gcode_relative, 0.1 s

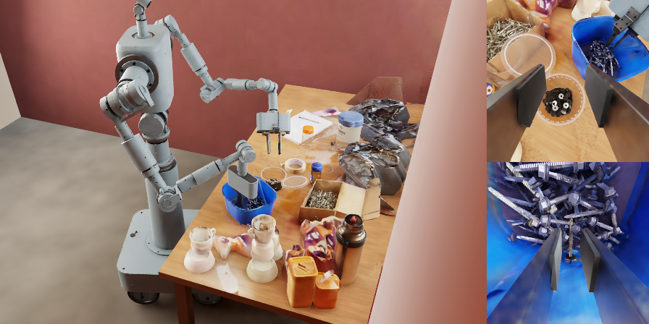R 369 -275 55, 0 0 -100, 69 -72 0, 20. L 511 -52 198, 3 -72 -70, -98 -16 13, 43. Base. Camera 406 -1745 1294, -2 83 -56, 100 2 0

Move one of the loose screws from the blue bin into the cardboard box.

T1 G91 G1 X0.7 Y-1.2 Z-0.6 A0.0 B-0.1 C0.0 S20.0
T2 G91 G1 X0.0 Y0.0 Z0.0 A0.0 B0.0 C0.0 S42.2
